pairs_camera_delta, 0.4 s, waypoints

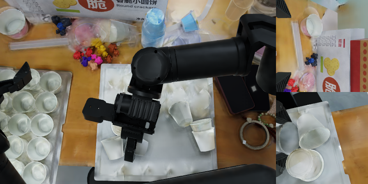R -14 161 748, -5 55 83, 23 -81 55, 64. L -361 -88 705, 9 -63 77, 100 8 -5, 108. Camera 798, 0 -24 -97

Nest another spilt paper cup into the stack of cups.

R: position x=+2 y=-33 z=-49 rotation rx=+3.4 ry=-8.9 rz=+2.4 grip=-11
